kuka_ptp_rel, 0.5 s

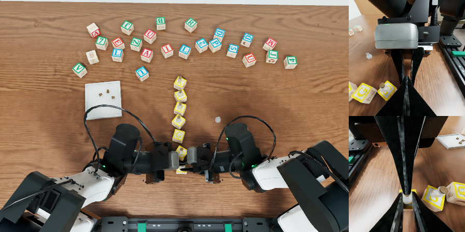R joints 30 97 15 38 -54 -38, 170 0 43, -3 90 -43, 100 3 -1, 16. L joints -28 84 12 32 53 35, 170 12 78, 4 -92 -39, -100 -4 -2, 0. Camera 20 42 877, 34 -1 -94, 0 -100 2

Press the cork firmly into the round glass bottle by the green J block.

R: GRIP(12.0)
L: PTP_REL {A1 0.06, A2 2.28, A3 -0.11, A4 -0.06, A5 0.03, A6 0.21}
